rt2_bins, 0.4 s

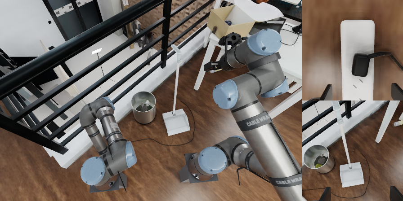R 371 -332 973, 48 3 -87, 2 -100 -2, 87. L 278 253 46, 0 -1 -100, 82 -57 0, 88. Camera -123 11 1529, 53 -3 -85, -8 -100 -1

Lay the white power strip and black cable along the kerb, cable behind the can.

0 128 128 128 128 128 128 1 128 129 121 128 128 128 0
